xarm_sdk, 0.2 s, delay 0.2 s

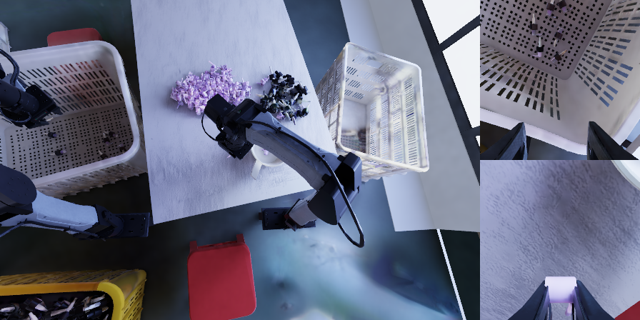R 236 -82 536, 2 0 -100, -66 -75 -2, 18. L 331 467 562, 16 8 -98, 71 -70 5, 44. Camera 29 -15 1157, 26 -15 -95, -4 -99 14
right.set_servo_cartesian([235.9, -82.3, 536.0, -178.9, -0.9, -41.4])
right.set_gripper_position(153)
left.set_servo_cartesian([330.6, 467.4, 562.3, 176.8, -9.9, 45.9])
left.set_gripper_position(382)

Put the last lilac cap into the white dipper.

right.set_servo_cartesian([274.7, -195.2, 533.6, -178.0, -8.6, -41.0])
right.set_gripper_position(33)
left.set_servo_cartesian([330.8, 467.2, 562.1, 176.8, -9.8, 45.9])
left.set_gripper_position(387)
